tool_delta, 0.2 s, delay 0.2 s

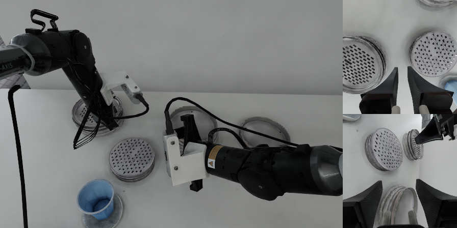R 14 399 280, -61 55 57, -17 -79 58, 65. L -152 397 359, 13 99 9, 55 0 -83, 16. Camera 496, 2 71 70, 100 -3 0

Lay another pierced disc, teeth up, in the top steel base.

R534498503483511472501 L500500500500500500501
